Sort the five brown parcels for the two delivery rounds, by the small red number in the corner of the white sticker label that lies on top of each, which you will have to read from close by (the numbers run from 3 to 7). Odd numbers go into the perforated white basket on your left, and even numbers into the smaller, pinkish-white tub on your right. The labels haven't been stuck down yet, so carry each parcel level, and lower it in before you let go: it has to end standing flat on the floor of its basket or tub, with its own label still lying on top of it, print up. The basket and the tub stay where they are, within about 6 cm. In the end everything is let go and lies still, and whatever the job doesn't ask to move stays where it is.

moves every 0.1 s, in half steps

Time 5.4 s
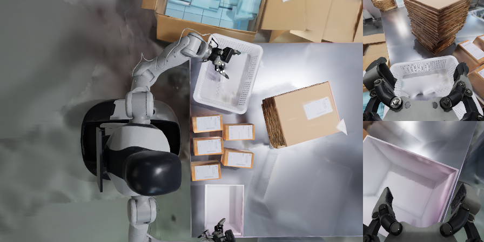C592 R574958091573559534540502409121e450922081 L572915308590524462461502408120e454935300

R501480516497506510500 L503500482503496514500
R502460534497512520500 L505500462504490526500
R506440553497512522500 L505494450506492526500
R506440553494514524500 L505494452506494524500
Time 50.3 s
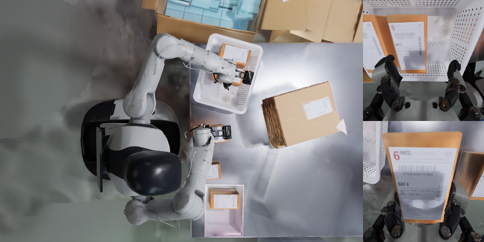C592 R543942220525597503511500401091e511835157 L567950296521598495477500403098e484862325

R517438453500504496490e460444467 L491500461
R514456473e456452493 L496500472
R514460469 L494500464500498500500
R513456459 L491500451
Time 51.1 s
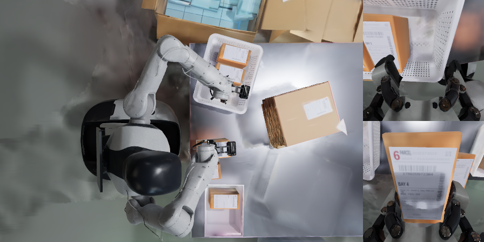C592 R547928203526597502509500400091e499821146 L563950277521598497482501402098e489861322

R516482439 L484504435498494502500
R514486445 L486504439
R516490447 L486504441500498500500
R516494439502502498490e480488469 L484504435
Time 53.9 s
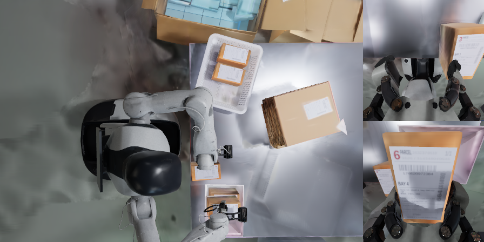C592 R561927123526597501503500400091e482824100 L544953196520598501504500400098e522847262

R519496425 L491498427502498496500
R513494451 L495500450
R514496449500504498490 L491502449500498500500e486486439
R516498445 L486502443e479482426
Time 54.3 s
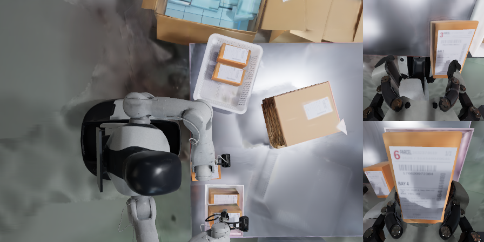C592 R562927114526597501503501400091e481826097 L542953186520598502506500400098e520845250

R518498437e494520474 L492498439
R513498451e496518476 L495500452
R510498473 L496500472e479486458
R508498476 L494502476e475480458
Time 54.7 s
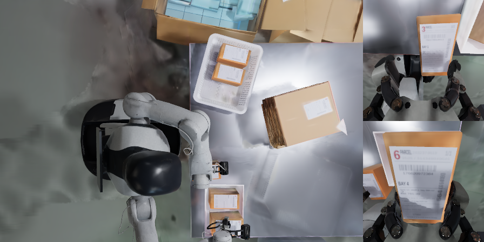C592 R565928104526597501501500400091e480829093 L539953176520598502506500400098e517844238

R508498476 L501498478
R508498474 L498498476
R507496478 L495500480
R507498480 L495500482e486494475
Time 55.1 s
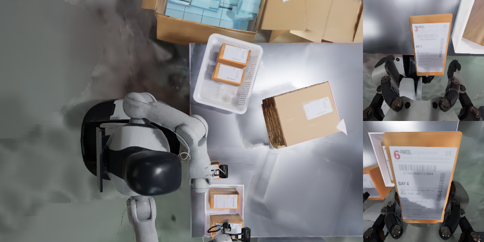C592 R565928100526597501501500400091e480830092 L539953172521598502506501400098e514843233

R507498484 L495502482e484494475
R507498484 L501500484
R507496484 L499500484
R507496486 L497500488
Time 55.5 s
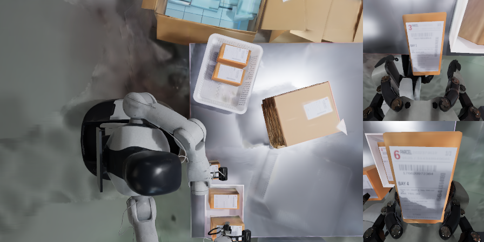C592 R566929097526597501501500400091e480831091 L539953169521598502506501400098e512843230

R505496492 L496500494
R504496496
R504496498
R504494498
R504494498
R504494498
R504496500
R502496500
R502496500
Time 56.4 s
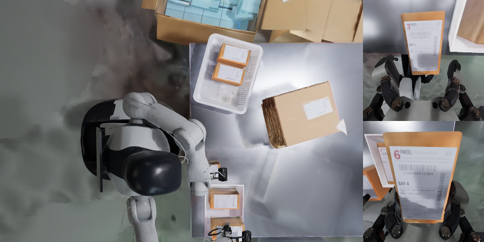C592 R566928096526596501501500400091e480831091 L538953168521598502506501400098e512843229

hold
hold
hold
R500530500 L500512498498498500500
R500560500 L500526498
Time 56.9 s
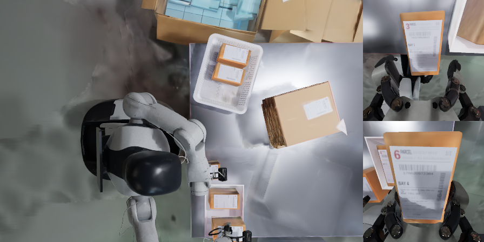C592 R567929096528596500501500400091e481831091 L538954168521598501506500400098e512843229

R492582501 L500534500500498500500
R492558501 L502524500
R494556502 L502522500
R498566500 L504526500500498498500
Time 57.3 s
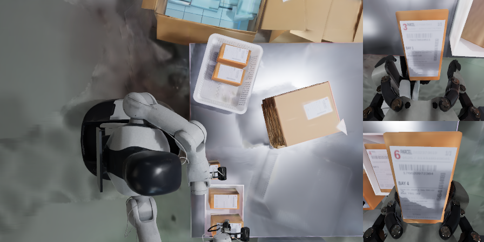C592 R567943096528596500501500400091e486836089 L538960168521598502508500400098e513847228

R494580502 L502532500
R494556502e519534485 L500524500
R496554502e517534483 L502522500e514524507
R500556502 L502522500e516528507
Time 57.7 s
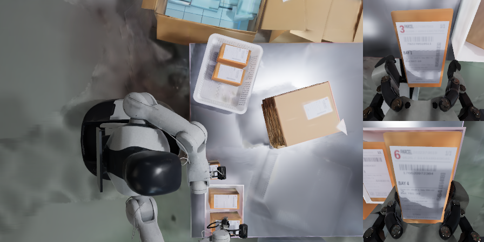C592 R567955096528596500501500400091e490842086 L539965168522598502508501400098e515851227

R494558502 L498524500
R494536502 L500514500
R496528502 L504510500
R500528502 L504510498
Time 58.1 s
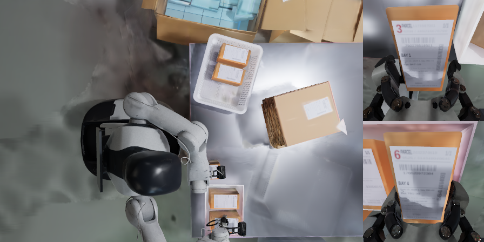C592 R567962096527596501501500400091e494846086 L538968168521598502508501400098e516854227

R496530502 L502512500
R496526502 L502510500e510516507
R498520502 L504508500e509516509
R498518500 L500508500
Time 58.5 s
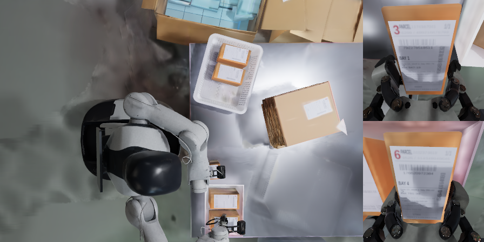C592 R567965096527596501501500400091e495848086 L538969168521598502508501400098e517856227

R498518500 L502506500
R498518502 L502506500
R498518502 L502506500
R498512502e499512492 L502504500
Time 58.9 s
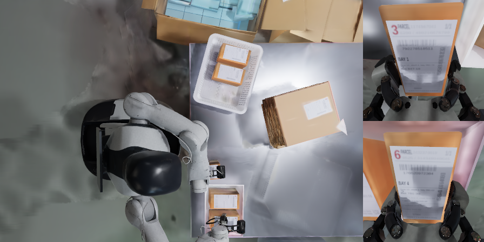C592 R567968096527596500501500400091e497850086 L538970168521598502508500400098e517857227

R496506502e497510492
R496502502
R496502502
R498502502
R498502502
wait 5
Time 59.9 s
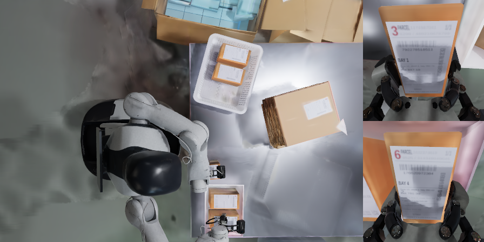C592 R567969096527596501501500400091e496851085 L539971168522598502508500400098e517857227

R498500500500500500514 L500500500500500500460
R498500500500500500509 L500500500500500500460
R500500500500500500507 L500500502500498500460
L500500502500498500460
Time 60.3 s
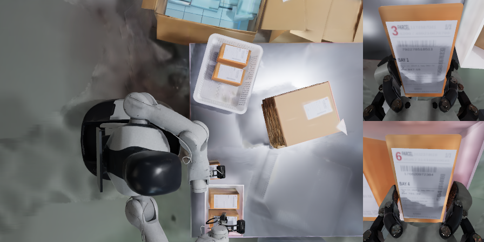C592 R567969096527596501501500400099e496851085 L539971168522598502509500400090e517857227

L500500500500500500460
L500500500500500500460
R498478500 L500472502
R498452500 L500442504
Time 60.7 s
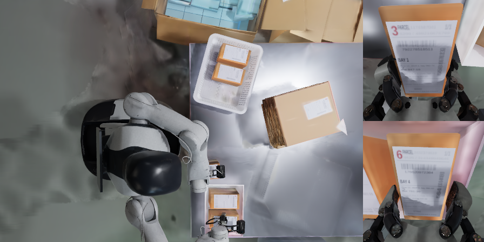C592 R566968096526596501501500400099e496850085 L538970168521598503509501400090e517856228

R502412500 L511406519
R502388500 L518388533
R506398498 L520388556498504498490
R506422498e462480493 L522396566498508498490
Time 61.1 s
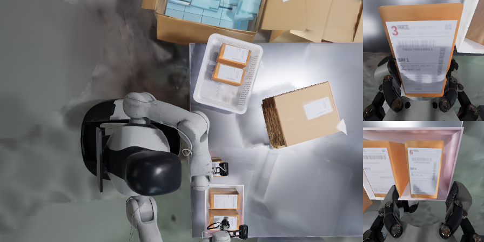C592 R567949096527596501501500400099e488841086 L539951175520598502507500400090e516843238

R500460500e479496491 L518416563500508498490e466418558
R502484504 L515428549498506498490e455424537
R500498502 L517434547500506496490
L518452533
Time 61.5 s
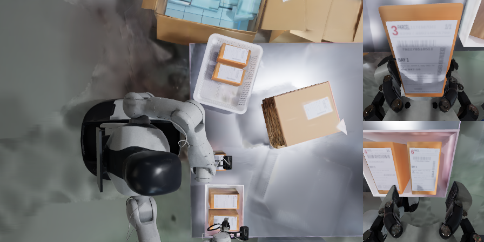C592 R567944096527596501501500400099e485841084 L542937187520598501502500400090e509828249

L514458535500504498490
L513454547500506498490e454450525
L515458541e447446510
L519464543500504494490
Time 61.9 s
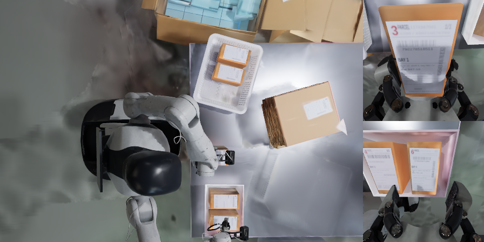C592 R567944096527596501501500400099e485841084 L543930195520598500498500400090e503821254

L517472549500506496490
L518478561498504498490e469474536
L518482565498504498490e467474536
L518484555500504498490
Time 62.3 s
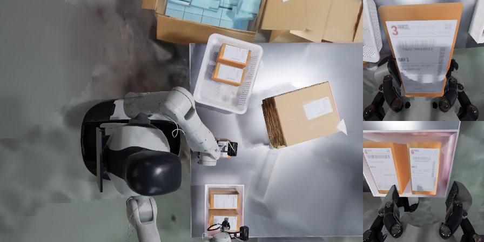C592 R567944096527596501501500400099e485841084 L546927207520598499494500400090e498817261

L516488555500504498490
L516492561500504498490
L519494573500504498490
L515494547
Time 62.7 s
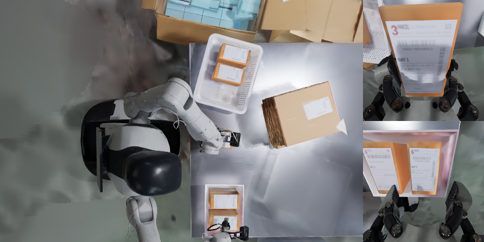C592 R567944096527596501501500400099e485841084 L549927220520598499490501400090e496816269

L515494547498502498490
L516492557498506498490
L519492573500504498490
L513492547e491506543
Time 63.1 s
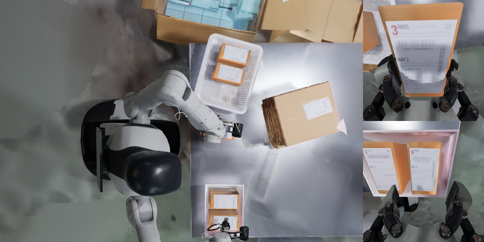C592 R567944096527596501501500400099e485841084 L551927232520598498487501401090e493816277

L515492545498502498490e491508545
L516496555498506500490
L517496571500506498490
L515492547
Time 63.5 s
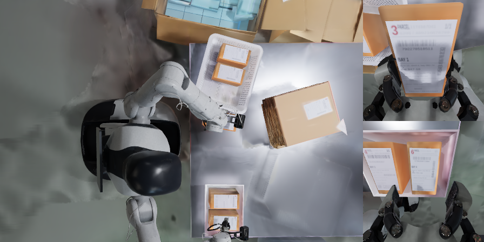C592 R567944096527596501501500400099e485841084 L553927243520598497483501402090e491818285

L515492547498502498490
L516494557498506498490e485514545
L523494574500504498490e483516551
L517492545
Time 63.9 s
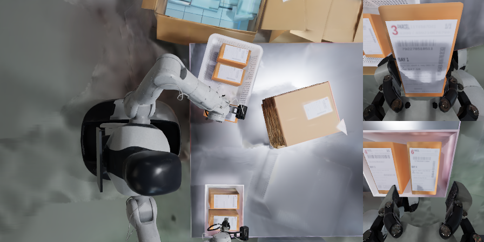C592 R567944096527596501501500400099e485841084 L555928255519598496479501402090e489820292

L519494545498502498490
L520494558498506496490
L523496570
L517494547498500498490
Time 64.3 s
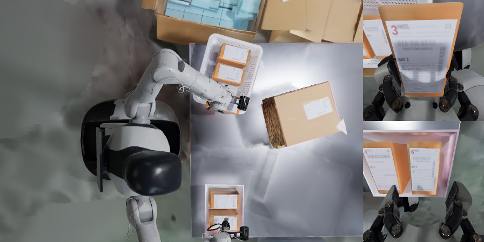C592 R567944096527596501501500400099e485841084 L557928265520598495476500403090e487822297

L515494539
L516494537500502496490
L518494535e492514524
L514494527e492514524
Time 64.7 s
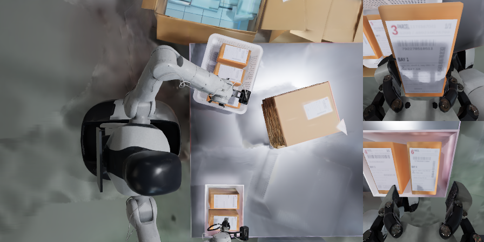C592 R567944096527596501501500400099e485841084 L559929273520598496474501403090e486824300

L513494519
L509496517
L509496515
L511494513498502498490
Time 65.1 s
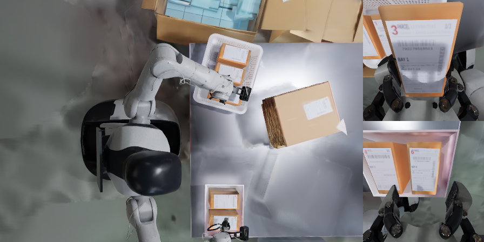C592 R567944096527596501501500400099e485841084 L560929276520598495475500403090e485825303

L511494513
L511496515
L507496511
L506494504
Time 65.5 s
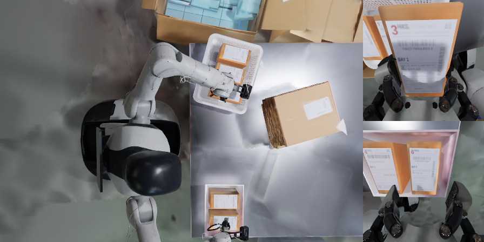C592 R567944096527596501501500400099e485841084 L561929279520598494474500404090e485826304

L506494500
L508492499
L508492499
L506492498
L504494498
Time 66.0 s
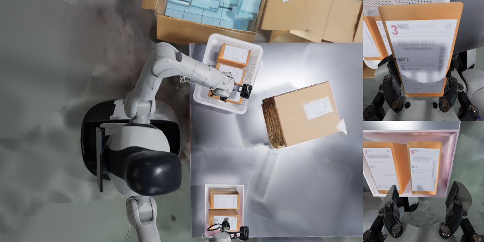C592 R567944096527596501501500400099e485841084 L561929279520598494474500403090e485826304

L504494498
L502498498
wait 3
L500528502
L500560504502502500490
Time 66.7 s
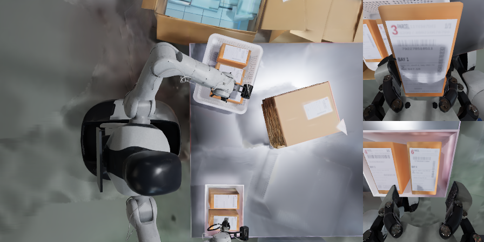C592 R567944096527596501501500400099e485841084 L563931279522597494473500404090e486827304

L490582505
L488558503
L490556501
L498568502e529538512
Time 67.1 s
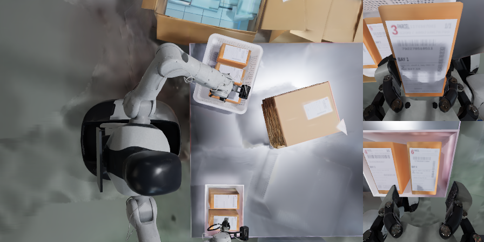C592 R567944096527596501501500400099e485841084 L562943280522597495473501404090e491831304

L492582501e535546514
L494556500
L494552498
L500556500
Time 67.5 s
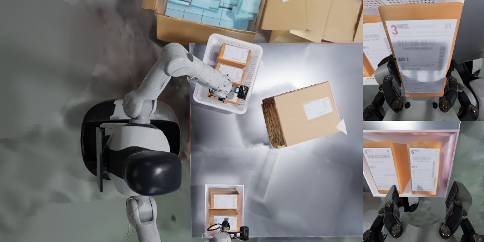C592 R567944096527596501501500400099e485841084 L562955280522597495473501404090e496837306

L494558502
L494536502
L496528500
L498528500
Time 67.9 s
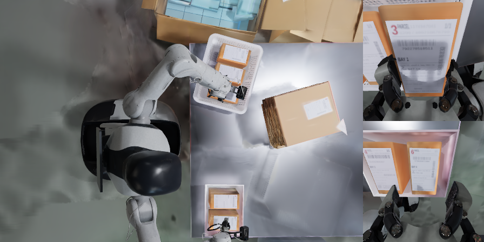C592 R567944096527596501501500400099e485841084 L562961280521598495473501404090e500841305

L496530502
L496526502e508520507
L498522500e506518506
L496520500
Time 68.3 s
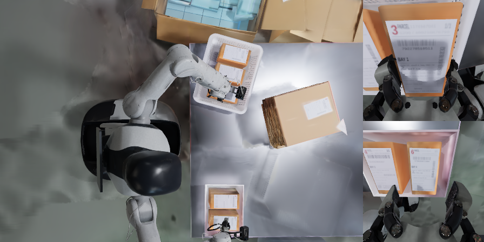C592 R567944096527596501501500400099e485841084 L561966280521598495473501404090e502844306

L496520500
L496518500
L496516500
L498510500
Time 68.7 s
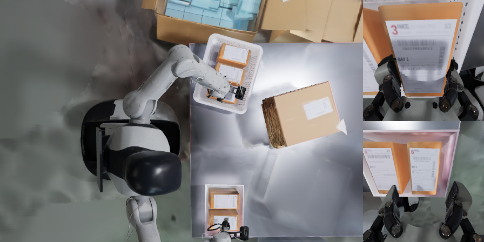C592 R567944096527596501501500400099e485841084 L561969280521598495473501404090e503846306

L498506502
L498504500
L498504500
L496504500
L498504500
hold
L498502500500500502514
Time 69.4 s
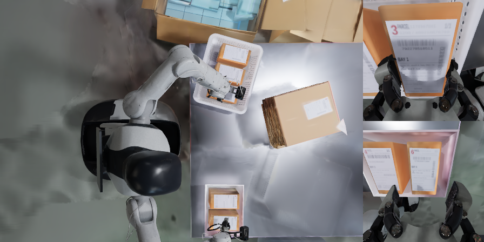C592 R567944096527596501501500400099e485841084 L561969280521598495473501404090e503846306

L498500500500500502509
L498500500500500500506
L496502500
L496502502
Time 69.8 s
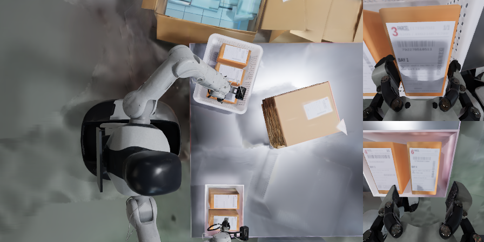C592 R567944096527596501501500400099e485841084 L562969280521598495473501404098e502845306

L496502502
L496454502
L498404500
L508398497
L508420499e457474517
